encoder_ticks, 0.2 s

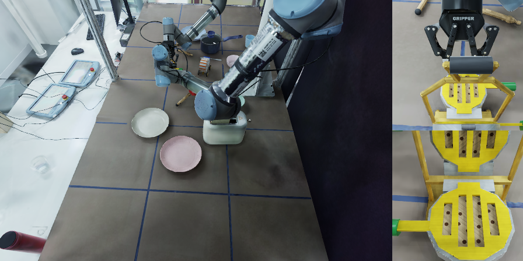R joints 46 -43 40 -9 137 -12, 600 -122 32, -4 61 -79, 100 6 0, 40. L joints -46 -136 -65 -150 -132 4, 588 47 150, 3 -60 -80, -100 -5 0, 23. Camera 371 1121 1008, 1 -57 -82, -100 -4 1
2570,1563,2505,1941,3605,1914,40,1523,501,1312,341,542,2090,23

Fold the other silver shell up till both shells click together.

2570,1563,2505,1941,3605,1914,40,1521,500,1313,339,541,2089,0
